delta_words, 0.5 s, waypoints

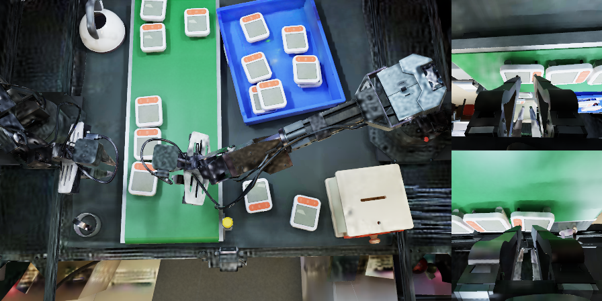R -109 869 166, -63 78 5, -9 0 -100, 11. L -262 879 178, 62 78 -7, 9 3 100, 13. Camera 989, 0 97 24, 100 0 0

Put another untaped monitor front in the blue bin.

R left 32 down 54 near 7 tipaway 1 tipright 1 close 1 L right 16 down 44 near 7 tipaway 2 cw 1 open 1
